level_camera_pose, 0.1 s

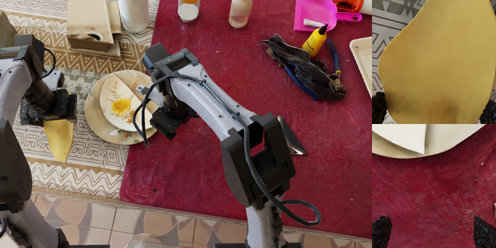R 20 833 330, 3 100 -6, 64 3 76, 73. L -276 838 339, 8 99 -6, 99 -8 10, 81. Camera 903, 5 93 37, 100 -5 0
R505708333503600494564503576073 L431709335508599494599492510081

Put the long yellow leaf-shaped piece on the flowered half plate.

R512704336499600504570498571072 L437702340505600505597494525075
